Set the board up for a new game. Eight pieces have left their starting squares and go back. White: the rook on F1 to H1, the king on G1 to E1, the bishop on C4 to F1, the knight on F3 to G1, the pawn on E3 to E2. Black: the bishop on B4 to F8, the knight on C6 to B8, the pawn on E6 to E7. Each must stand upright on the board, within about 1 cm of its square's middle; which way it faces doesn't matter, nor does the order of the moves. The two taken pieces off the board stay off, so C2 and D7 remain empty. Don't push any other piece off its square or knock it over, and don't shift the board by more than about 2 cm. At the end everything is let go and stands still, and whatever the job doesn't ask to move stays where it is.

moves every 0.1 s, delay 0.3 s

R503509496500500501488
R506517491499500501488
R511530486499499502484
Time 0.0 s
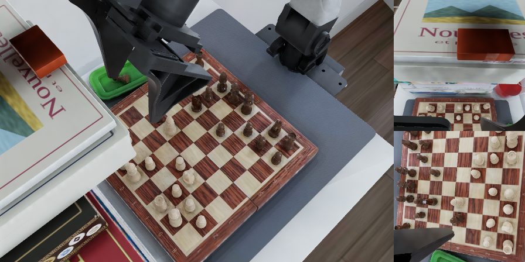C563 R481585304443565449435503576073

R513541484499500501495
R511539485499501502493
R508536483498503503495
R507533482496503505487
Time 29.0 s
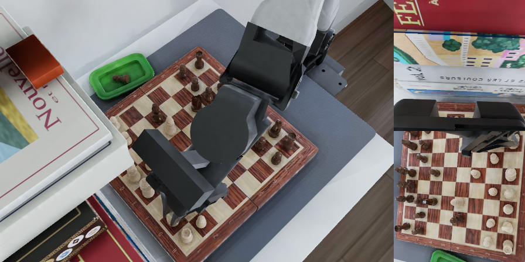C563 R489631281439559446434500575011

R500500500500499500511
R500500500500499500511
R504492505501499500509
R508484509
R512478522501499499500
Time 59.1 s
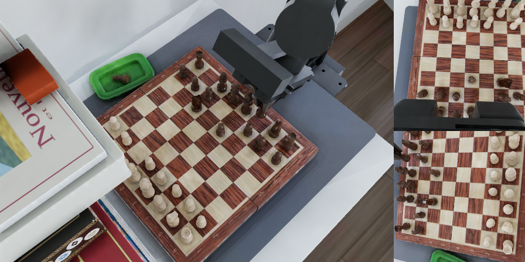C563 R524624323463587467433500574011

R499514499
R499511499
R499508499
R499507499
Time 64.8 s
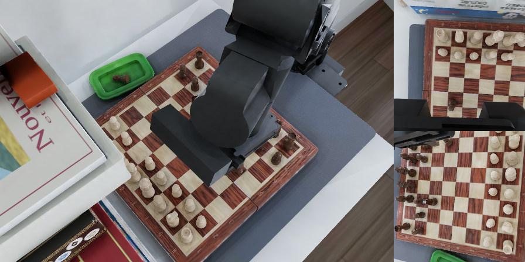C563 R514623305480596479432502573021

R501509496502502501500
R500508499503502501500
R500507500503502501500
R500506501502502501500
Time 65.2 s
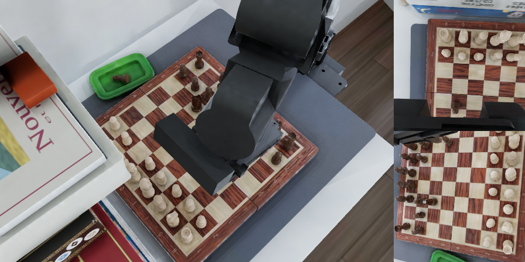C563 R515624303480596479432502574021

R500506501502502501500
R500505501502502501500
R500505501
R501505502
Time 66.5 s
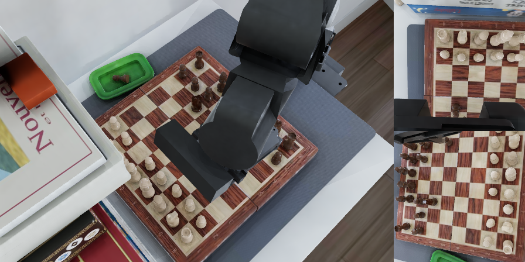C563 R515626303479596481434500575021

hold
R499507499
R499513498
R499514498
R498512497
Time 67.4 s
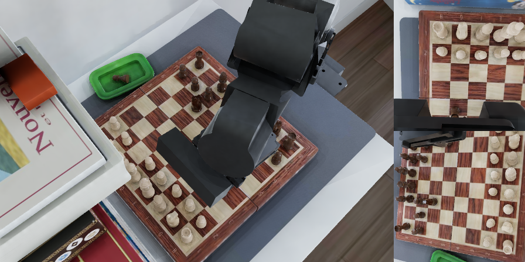C563 R515631303479596483434499575021

hold
hold
hold
hold
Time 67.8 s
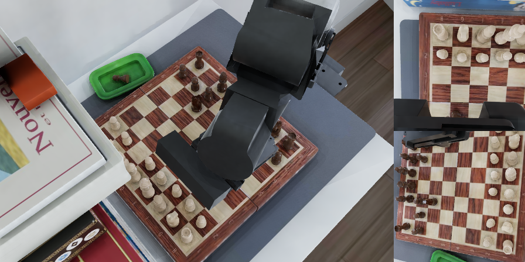C563 R514632303479596482434499575021

hold
R501500500500500500487
R501499500500500500487
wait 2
R500492500
R500484500
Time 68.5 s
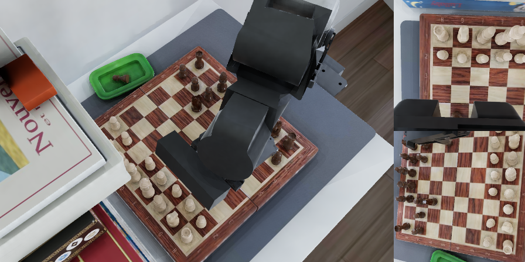C563 R514632302479596482434500575009

R500484500
R499485499
R499489498
R500491499
R499491498
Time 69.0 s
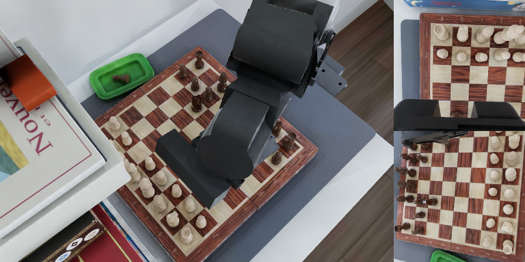C563 R515630303479596483434499575009

R499491498
R499491497
R499493498
R499495499
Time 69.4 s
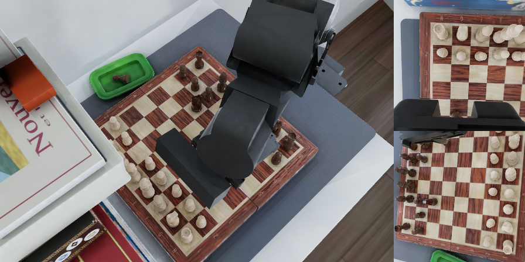C563 R515630303480596483434499575009

R500497500
hold
hold
hold
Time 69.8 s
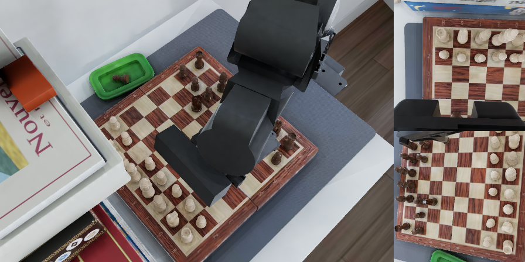C563 R514628302479596482434499575009

R499497508
R499494516
R499495530
R500501540
R504508541504498497500
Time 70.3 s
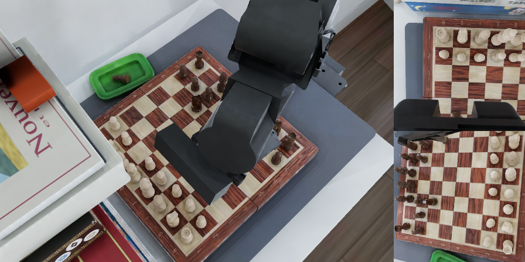C563 R514627303478596481434500575009

R506514537505497496500
R507516530504496496500
R506517527503496496500
R506515522503496497500
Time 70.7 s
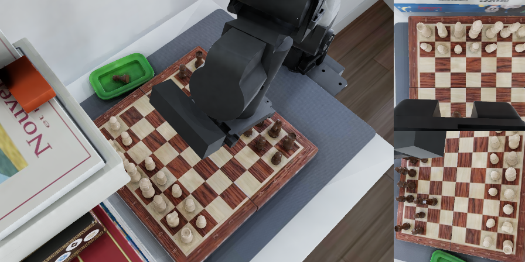C563 R512624313475595480436500577009

R505513517502496497500
R505512512502496497500
R505513509502497497500
R505515508502497497500
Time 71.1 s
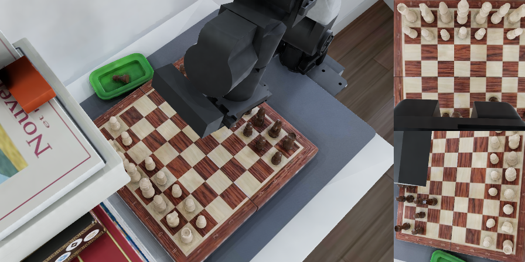C563 R512626320476595481436499577009

R505517507501498497500
R504517507
R502516505
R502512502
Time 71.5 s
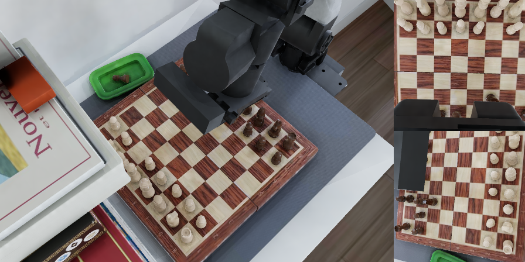C563 R513627322477596482435499576009

R502510501
R502508500
R502509501
R503509501
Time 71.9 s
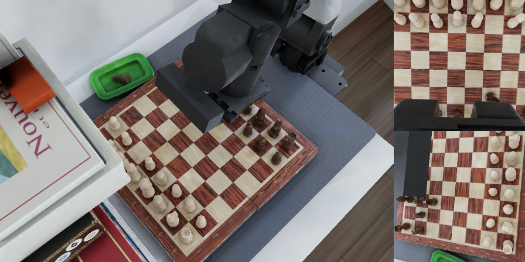C563 R513630324477596482435499576009

R503509501
R503507501
R501504500
R500502500
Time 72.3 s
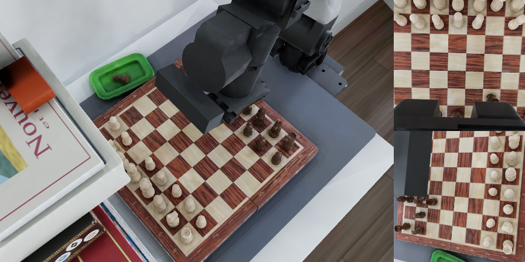C563 R513630324478596481434499575009

hold
hold
hold
hold
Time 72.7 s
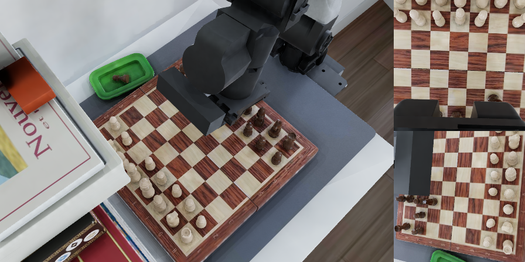C563 R514631324479596481434500575009

R501501501501500500516
R501500501501500500516
R500492501501500500510
R499484501
R493470504
R486457505
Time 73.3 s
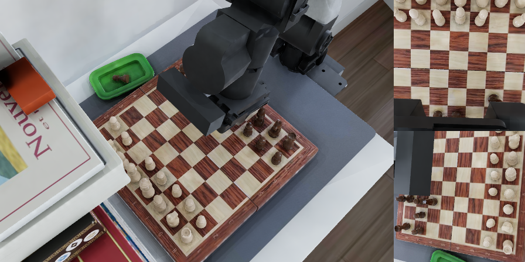C563 R514632324479596481434500575024

R477464509
R477479513
R481493515502498498500
R486497513502496497500
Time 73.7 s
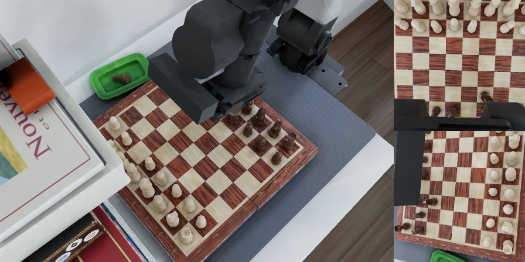C563 R509622324476595480435500576023

R489493505500496499500
R490494501499496501500
R491496499499497501500
R491499500
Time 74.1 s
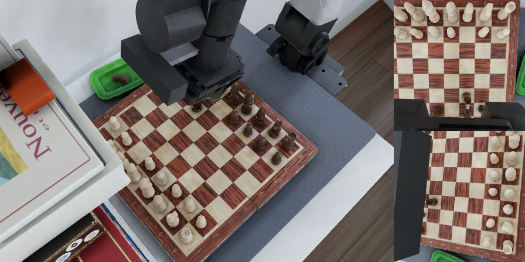C563 R504622329479596483436500577023

R490500500
R489501499498499502500
R490502498498499502500
R491503499
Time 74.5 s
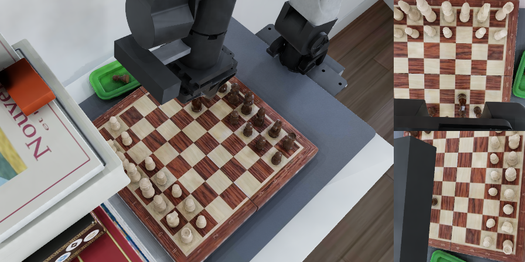C563 R502623331481597483435500576023

R494502499
R497501499
R499500498
hold
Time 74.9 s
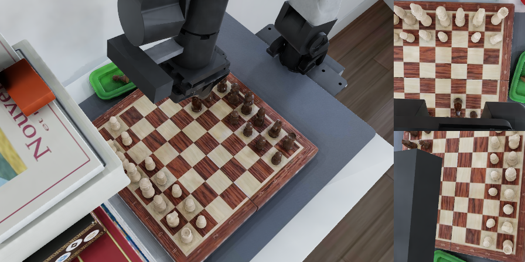C563 R499624331479596482434500575023

hold
R498509498
R497518498
R497521498
R496517498
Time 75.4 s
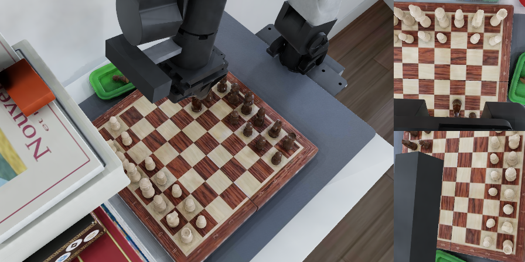C563 R499624331479596482434500575023

R494507496
R494501496498500503500
R495499497
R498500499
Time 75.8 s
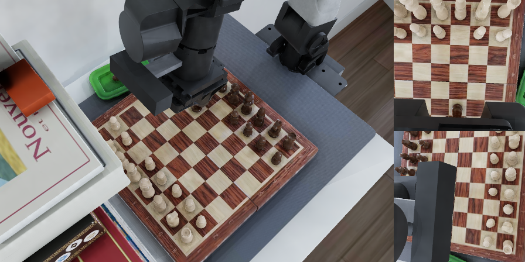C563 R500631331481597483434500575023

hold
hold
hold
hold
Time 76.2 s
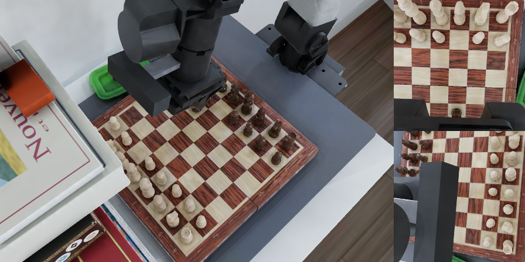C563 R498631330479596482434500575023

R499498500500500500485
R500498500500500500485
R500498500500500500495
R500497500
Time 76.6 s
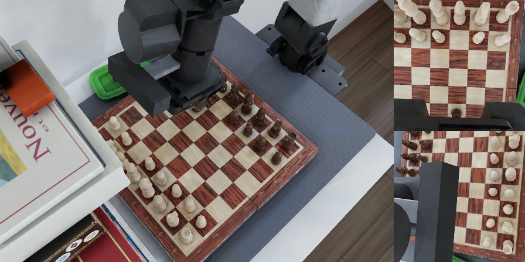C563 R498631330479596482434500575018

R500491500
R500485500
R499474500
R498465499
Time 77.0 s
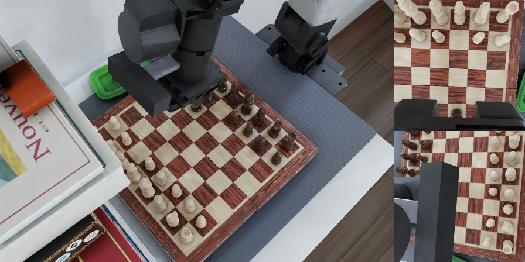C563 R498631330480596482434500575011

R499471500
R502482501
R505494503
R505497503
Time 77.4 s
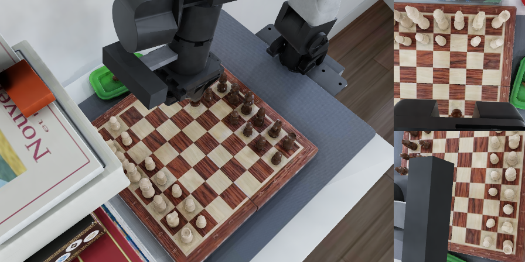C563 R497623329478596481434500575011

R502497501
R501497500
R500497500
R499497499
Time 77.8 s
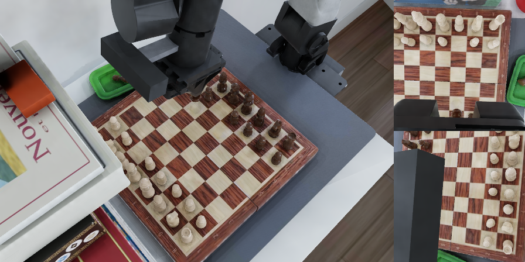C563 R498623330480596482434500575011

R498497499
R499498499
hold
hold
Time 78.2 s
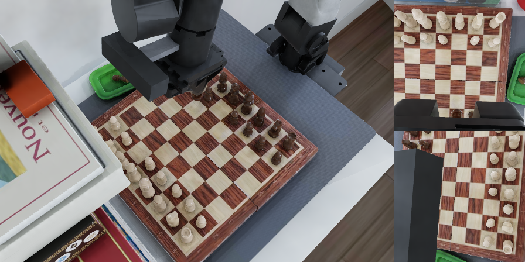C563 R498622330480596482434500575011

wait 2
R503496507
R505492514
R510495527
R514500534
R516507532
R517519526502497496500
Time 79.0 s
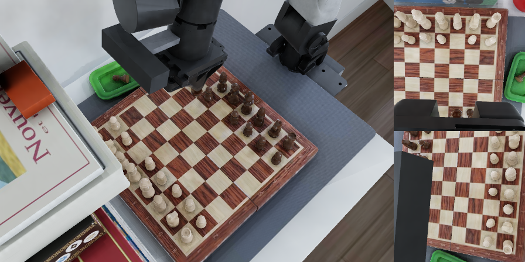C563 R499619333478596481435500576011

R514524518502496496500
R511526514501497496500
R506522510501497498500
R502517507
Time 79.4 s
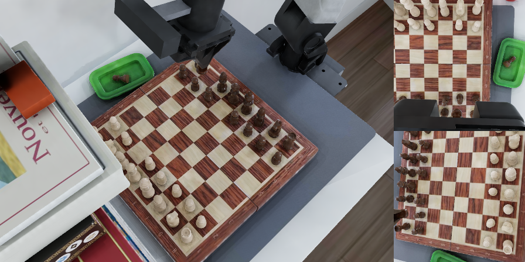C563 R501620342477595481436499577011

R500512504
R500512502
R500513501
R500516501
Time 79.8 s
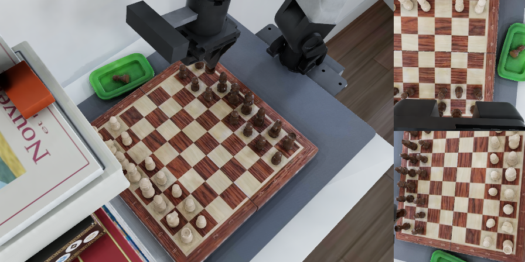C563 R504625345480596482434500575011

R501516502
R500516502
R500512501
R500510500
